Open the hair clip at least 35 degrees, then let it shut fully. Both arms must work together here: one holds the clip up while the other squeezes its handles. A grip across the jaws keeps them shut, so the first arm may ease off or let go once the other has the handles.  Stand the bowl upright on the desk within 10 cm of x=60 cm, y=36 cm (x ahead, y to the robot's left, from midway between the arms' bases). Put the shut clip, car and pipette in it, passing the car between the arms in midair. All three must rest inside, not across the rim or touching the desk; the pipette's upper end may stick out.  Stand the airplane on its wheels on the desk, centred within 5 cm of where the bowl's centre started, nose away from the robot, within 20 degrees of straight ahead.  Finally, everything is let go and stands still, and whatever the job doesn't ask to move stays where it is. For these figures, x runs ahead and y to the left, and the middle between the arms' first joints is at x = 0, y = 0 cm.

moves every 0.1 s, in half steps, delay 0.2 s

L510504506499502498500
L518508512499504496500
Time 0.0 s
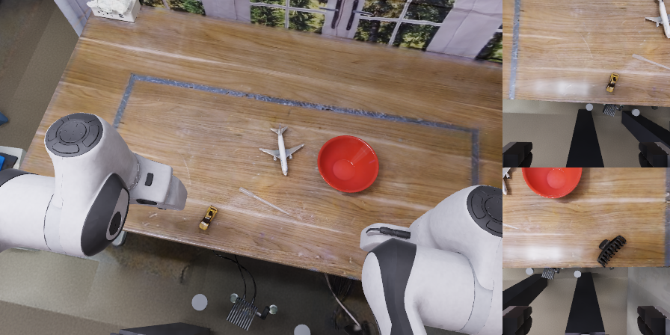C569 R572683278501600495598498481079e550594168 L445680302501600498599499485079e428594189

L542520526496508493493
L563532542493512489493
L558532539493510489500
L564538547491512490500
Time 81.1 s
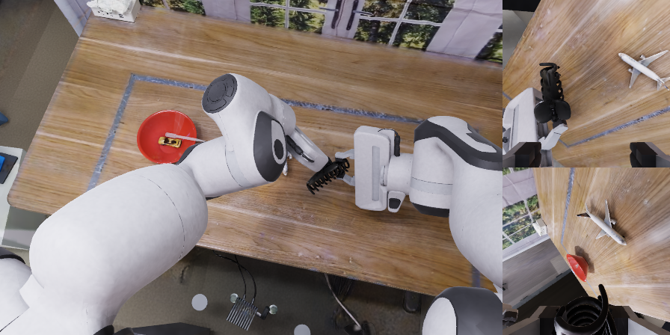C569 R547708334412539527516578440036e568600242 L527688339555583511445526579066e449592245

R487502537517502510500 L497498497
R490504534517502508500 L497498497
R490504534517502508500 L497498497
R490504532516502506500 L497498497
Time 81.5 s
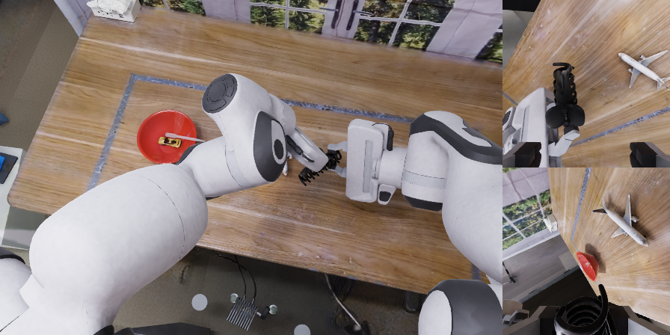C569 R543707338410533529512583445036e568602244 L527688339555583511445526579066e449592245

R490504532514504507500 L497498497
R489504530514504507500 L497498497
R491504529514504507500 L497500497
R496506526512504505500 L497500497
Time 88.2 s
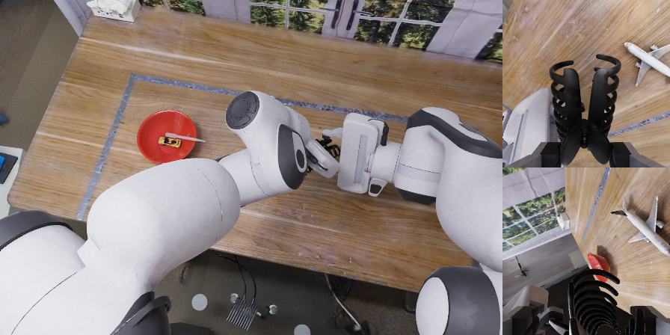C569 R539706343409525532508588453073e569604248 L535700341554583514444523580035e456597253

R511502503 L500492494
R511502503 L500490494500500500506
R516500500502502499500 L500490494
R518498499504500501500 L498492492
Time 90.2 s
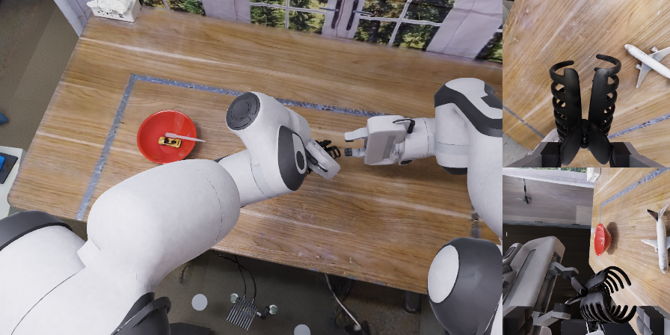C569 R551700342403522495522598505077e577613256 L535700340554583514444523579035e456597253

R512512524545454505500
R514512523543454505500
R512512524543454505500
R510512522543454505500
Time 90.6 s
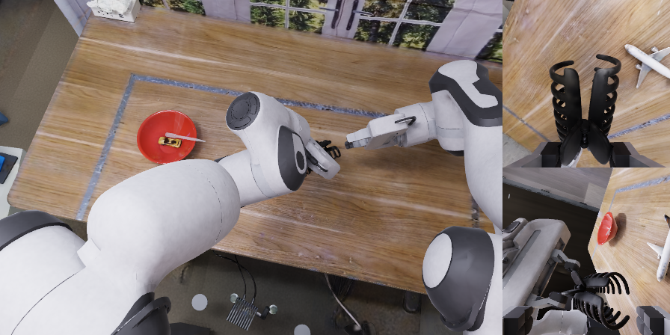C569 R552700344405525479519594528077e578619260 L535700340554583514444523579035e456597253

R505510519543454505500
R500508516543454505500
R495508514543454505500
R491506513545454505500
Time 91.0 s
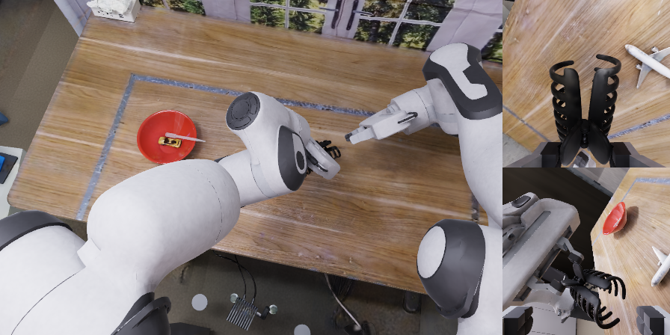C569 R553699346411531466511587549077e579623264 L535700340554583514444523579035e456597253

R489506513545454505500
R488504511543452505500
R488504511542452503500
R490504511542452503500
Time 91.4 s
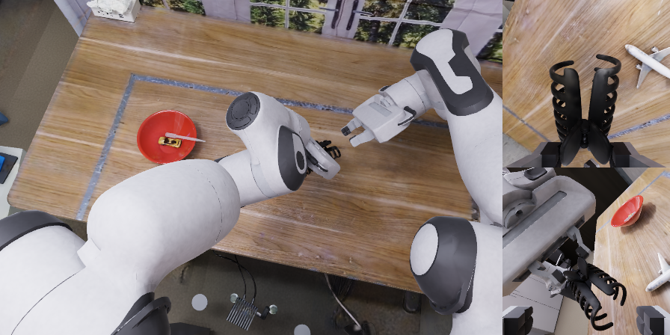C569 R552698346419539455500575566077e578626266 L535700340554583514444523579035e456597253

R490506511542452503500
R490504509540452504500
R490504509540452504500
R490502509542454503500
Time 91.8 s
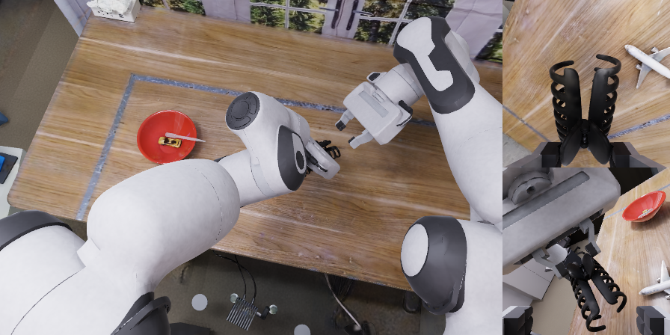C569 R550697347430549448485561578077e575626267 L535700340554583514444523579035e456597253

R488500509542454503500
R488498509544454503500
R488496509544454503500
R488494509544456501500
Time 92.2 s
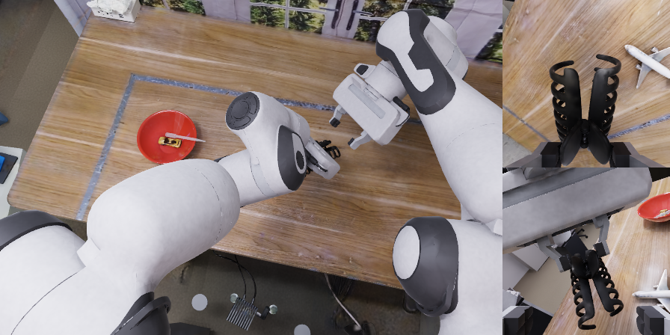C569 R549697347442559444467546582077e572625267 L535700340554583514444523579035e456597253

R489496505538462503500
R492500500533466502500
R495504497523476502500
R498508494515484502500
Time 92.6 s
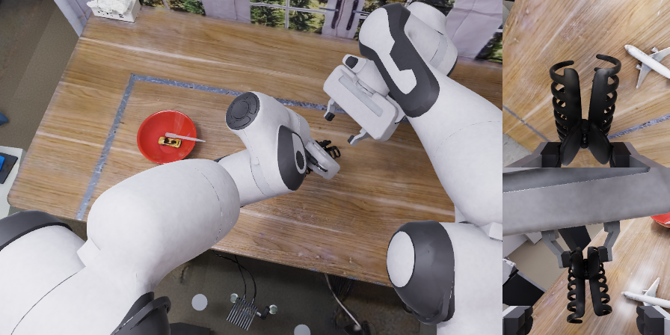C569 R547695349452569446452531582077e569622266 L535700340554583514444523579035e456597253

R498508494509488502500
R498510494507490502500
R499510496507492502500
R497510497507492502500
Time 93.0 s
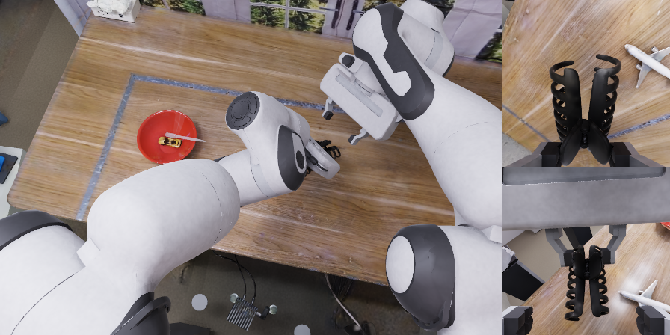C569 R547695349455572447447527581077e568620264 L535700340554583514444523579035e456597253

R497508497504494501500
R499504496
hold
hold
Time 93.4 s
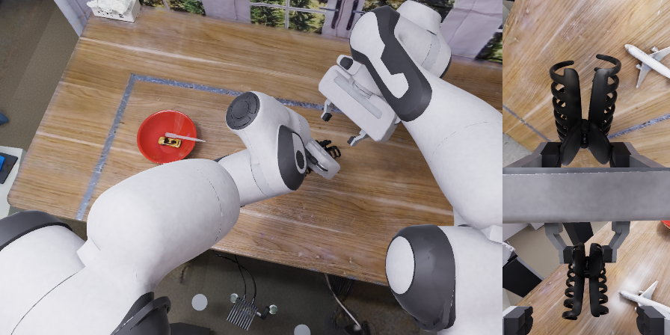C569 R546696349456573447445525579077e568620264 L535700341554583514444523579035e456597253

hold
hold
hold
hold
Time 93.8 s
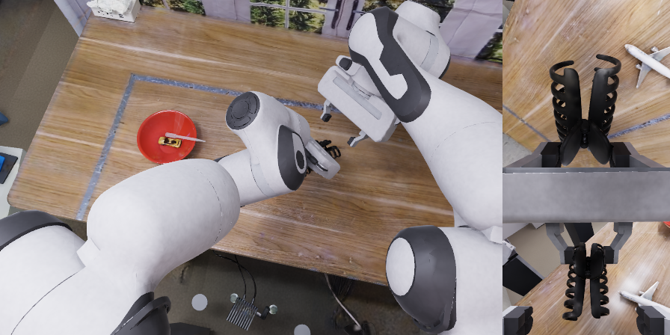C569 R546696348457573447444524579077e568620264 L535700341554583514444523579035e456597253

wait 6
R496504499
R495510497498502501500
R492522492496504501500
R488532487496506501500
R483542482494506502500
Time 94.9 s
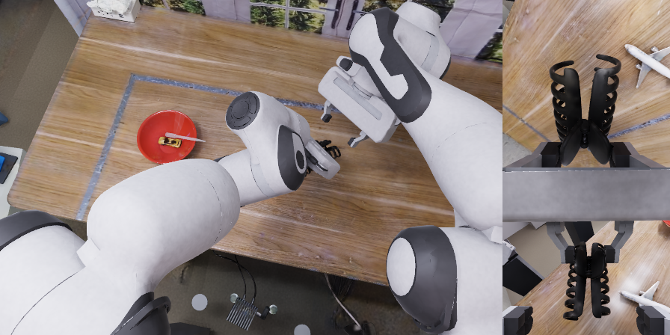C569 R546697348457573447444525579077e568620264 L535700341554583514444523579035e456597253

R480542478495508503500
R481534482497508503500
R481526484497508503500
R482518486499506502500
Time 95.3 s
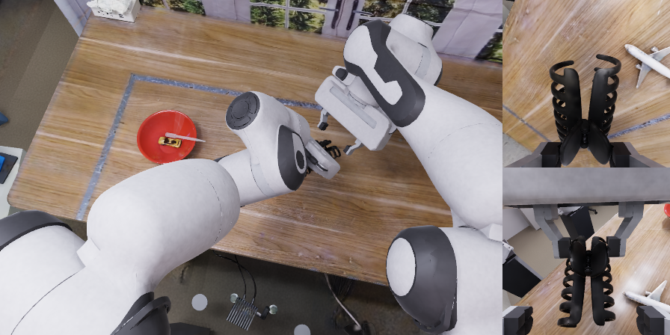C569 R545703346456572446445526579077e568620264 L535700341554583514444523579035e456597253

R484512486499506502500
R485506489
R487504489
R487504489
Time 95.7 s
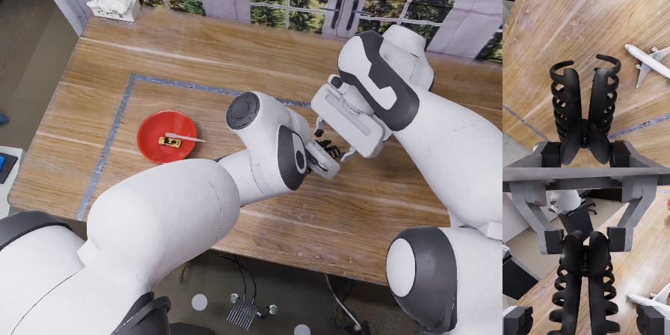C569 R543707344456571446446527579077e568619264 L535700341554583514444523579035e456597253

R487504489
R487502491
R487502491
R490498494501504502496
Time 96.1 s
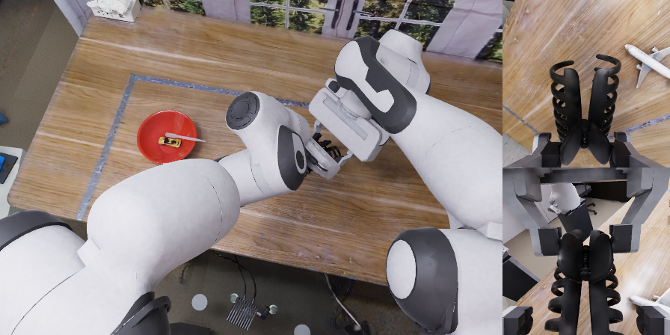C569 R542709342456571446446527580077e567619263 L535700340554583514444523579035e456597253

R491496496
R494494500
R494494500501504502505
R494494500
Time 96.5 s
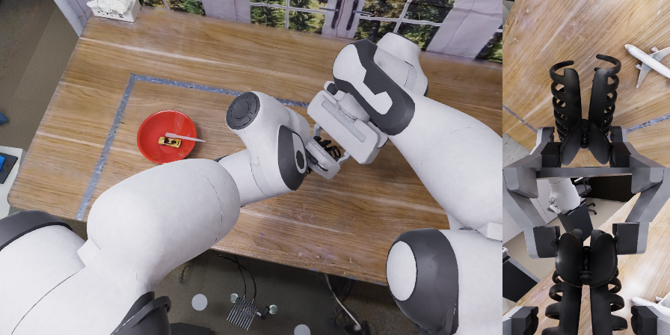C569 R541709341456571446446527580070e567618263 L535700341554583514444523579035e456597253

R496494499
hold
R500498500500502500496
hold
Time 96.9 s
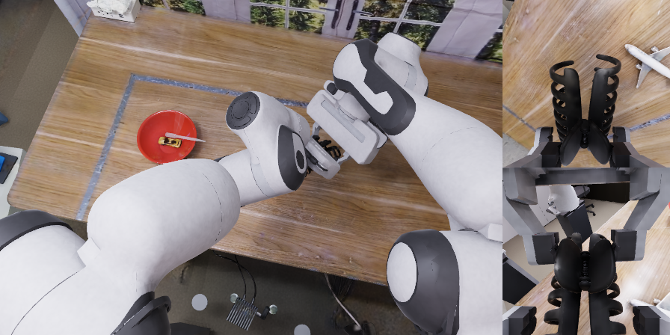C569 R541709341454571446446526580072e567618263 L535700341554583514444523579035e456597253

hold
R502502501498500501505
hold
hold
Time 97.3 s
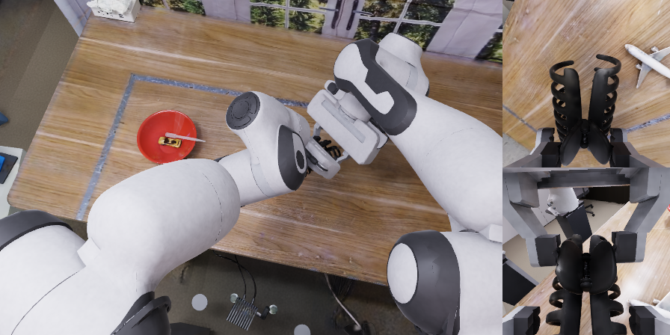C569 R541708341454571447447526581066e567617262 L535700341554583514444523579035e456597253

hold
R498502501500500500460
R498502501500500500460
R498500501498500501471
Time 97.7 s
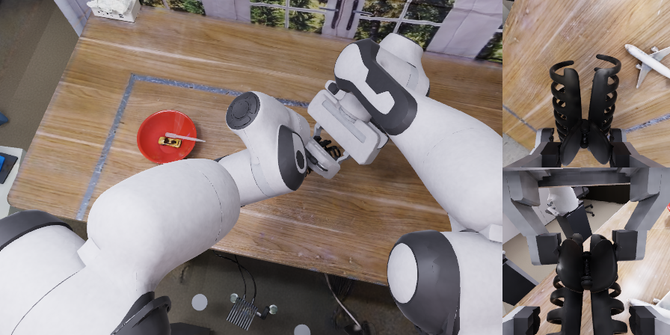C569 R541708341454571447447526581060e567617262 L535700341554583514444523579036e456597253

R498500501498498501489 L496502501500498500490
R498500501498498501495 L496500501502498499484
R498500501498498501495 L496500501502500499484
R498500501498498501495
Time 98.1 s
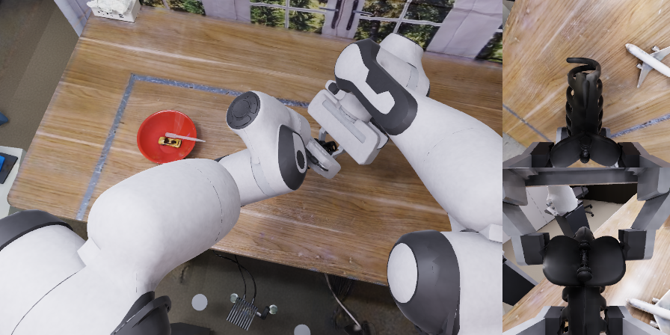C569 R541709341453571447448526581029e567617262 L536700340554583513444524580047e456597253

R498500501498498501505 L496500501502500499504
hold
hold
hold
hold
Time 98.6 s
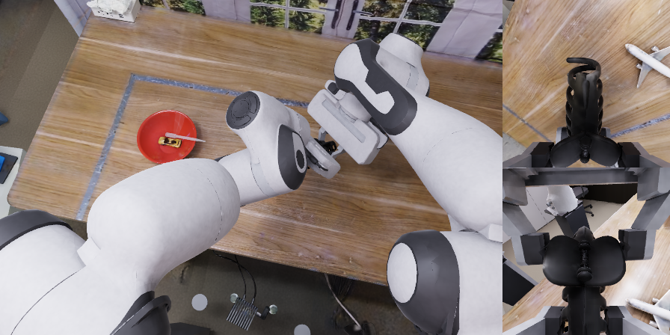C569 R541709341453571447447526581029e567618262 L535700341554583513444524579047e456597253

hold
hold
hold
hold
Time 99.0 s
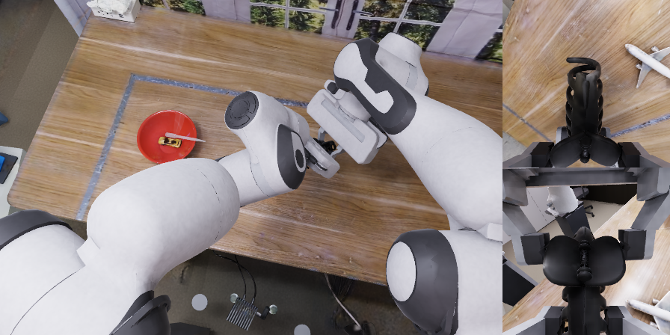C569 R540709342453571447447526581029e567618263 L535700341555583514444524579047e456597253

hold
hold
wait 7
L499500498500500500527
L499500498500500500527
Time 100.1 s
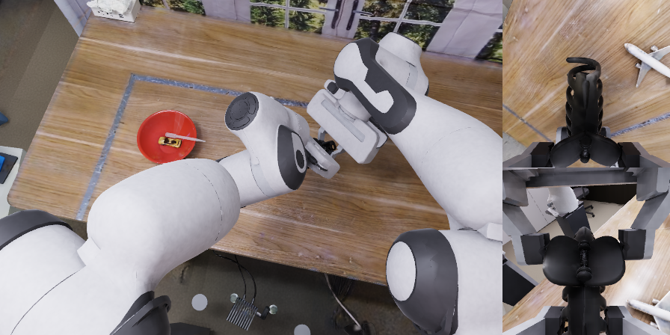C569 R541709342453570446447526581029e567618263 L535700341555583514444523580047e456597253

L499500498496498501520
R501502510506504498500 L501500498494494500500
R499502511506504498500 L501500498494494500500
R499502511506504498500 L501500498494494500500
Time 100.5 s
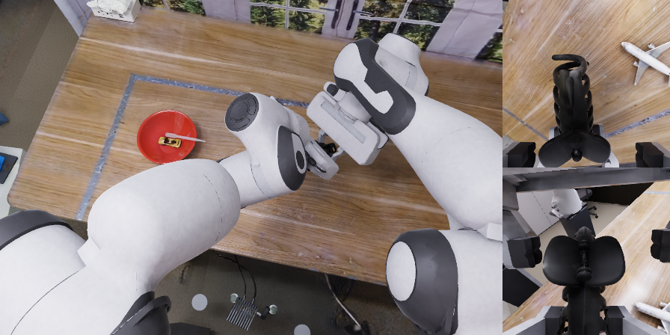C569 R541708340454569444446528579029e567618263 L535700341554583515446521581074e456597253

R500502508506504498500 L501500498496496499500
R500500506 L497492497
L491484496
L477464491
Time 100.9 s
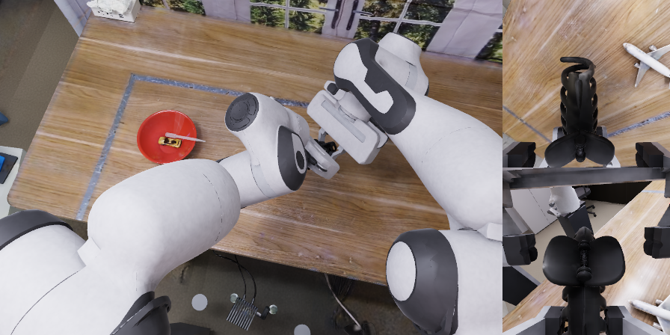C569 R541709341454570446447527580029e567618263 L535700341554583515444522580074e455597253

R497498497 L462446487
R499494498 L437438481497500503500
R502492501 L418436478
R502492501 L424448477495500503500
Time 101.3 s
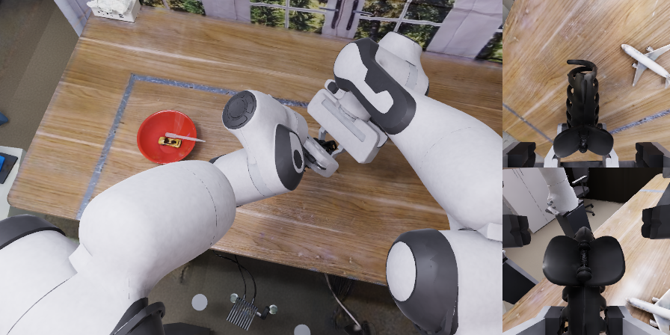C569 R541709342454571447447526581029e567618263 L533696341554583515443522579074e454595251

R496490507502504499500 L415466475495498505500
R490488511503506497500 L410482472494496508500
R485488514505508497500 L404492473494496508500
R467490515508512492500 L398498473494496508500
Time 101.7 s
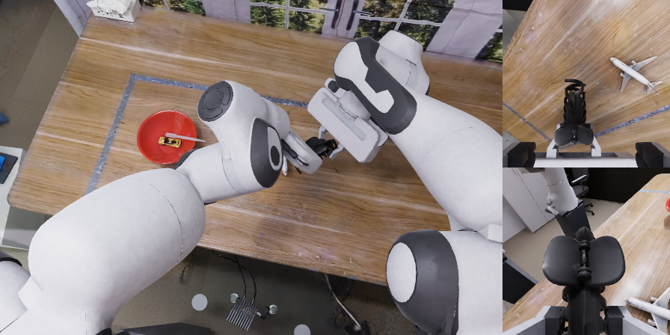C569 R541708342454572448447526581029e567618262 L522690339552584515442522578074e448591243

R452494515512516489500 L396500473494494510500
R439498512515518486500 L396500473494494510500
R449500503512514489500 L422498477494496508500
R442502499513516488500 L424498477493496506500
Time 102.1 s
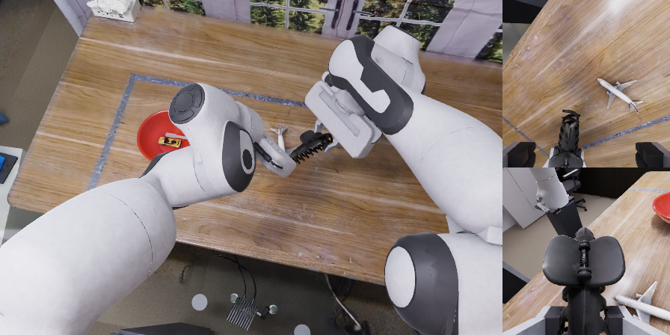C569 R537707346454576454452522585029e565616261 L508690337547587515438521576074e443589238

R437506498515520488500 L419498476494496508500
R428510500517524485500 L407500477494496508500
R443508494513520486500 L425498480495496505500
R439506495513520486500 L420498479495496505500
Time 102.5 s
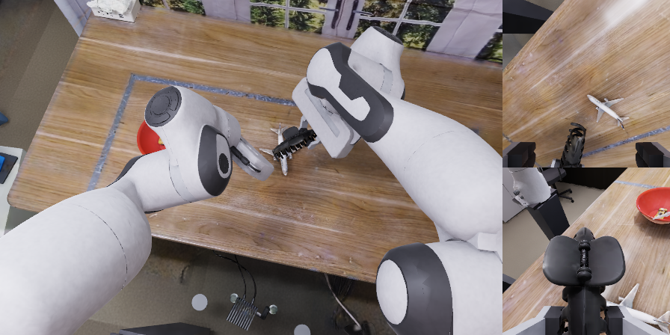C569 R528707349456583465459516590029e561613259 L496692335543589514435520573074e440588233

R437506498515520486500 L418498478496496507500
R430508502519524485500 L409500476496496507500
R445508496515518488500 L427498480495496505500
R443508494515520488500 L425498480495496505500
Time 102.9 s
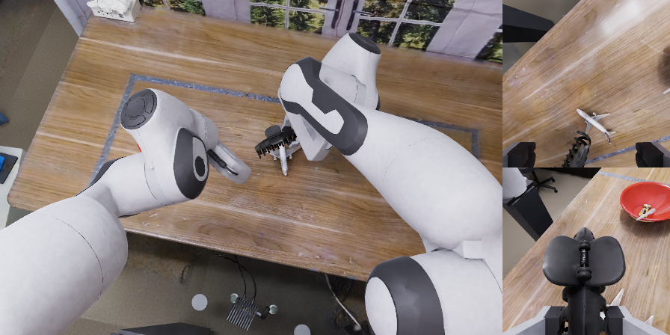C569 R518708350459588476468510594029e557610256 L484693333539591513432519571074e437588229

R442508499517520485500 L420498479496496507500
R435510503518524483500 L410500478496496509500
R448508499515518486500 L427498482495496505500
R446510498514518484500 L423498481495496505500
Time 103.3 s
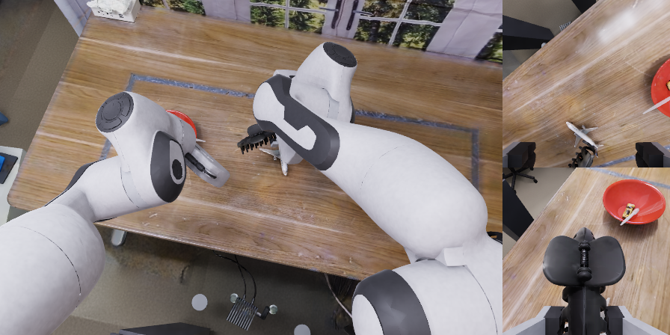C569 R508709352463592489477502597029e552608254 L473694331534593512430517569074e434587225

R447512502516520483500 L420498479496496507500
R442512507520522480500 L410500480496496507500
R453512504514518484500 L427498482495496505500
R449512503516518483500 L425498482495496505500
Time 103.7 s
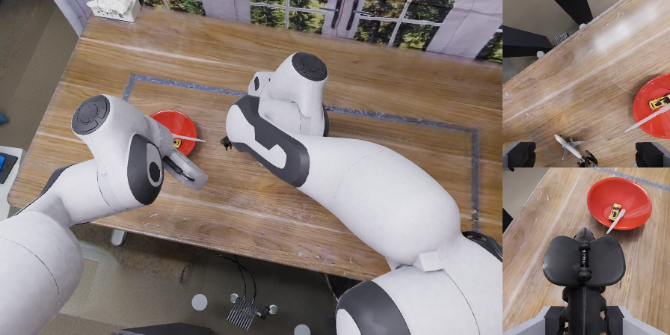C569 R498710353468595500485495599029e548607253 L461695329530595511427515567074e433587222

R448514507518520483500 L421498481496496507500
R441516513520524482500 L410500480496496507500
R451516509515520486500 L428498484497496505500
R445520512517520485500 L425498482497496505500
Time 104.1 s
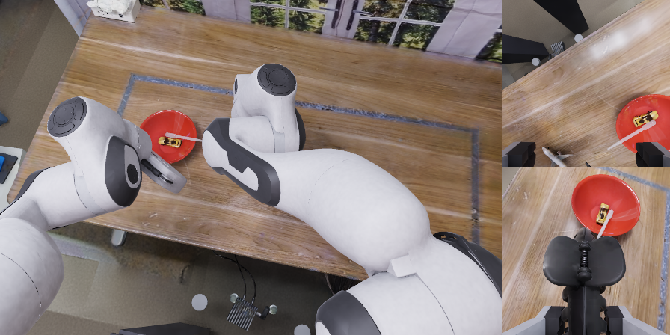C569 R489710354476596512492486599029e542607251 L449696327525596510424514564074e432587220

R442524517519520485500 L421500481496498507500
R436526523523522484500 L410500480496498507500
R445524520517518487500 L428500484497500505500
R439524526517520487500 L426500484497500505500
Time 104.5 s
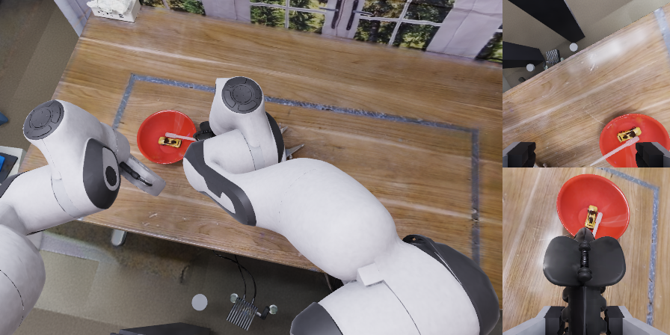C569 R480711354484596523500477597029e535608250 L437697325521597509421512561074e431587218

R436522531519522485500 L421500483496500507500
R429522537523524484500 L411502482496498507500
R441522534519518487500 L426500484497500505500
R436524533521518486500 L422502485497500505500
